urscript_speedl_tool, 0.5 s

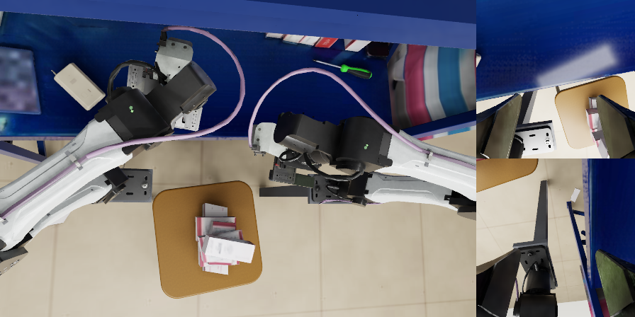R 305 704 95, -14 99 8, 15 -6 99, 87. L 17 693 189, 12 83 54, 99 -4 -16, 87. Camera 849, 24 96 11, 97 -24 0

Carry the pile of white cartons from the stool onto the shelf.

speedl(in_tool([0.045, -0.138, 0.031, 0.02, -0.08, -0.61]), a=5) # right
rq_move(0) # right
speedl(in_tool([-0.083, 0.066, 0.033, 0.00, -0.12, 0.06]), a=5) # left
rq_move(0) # left
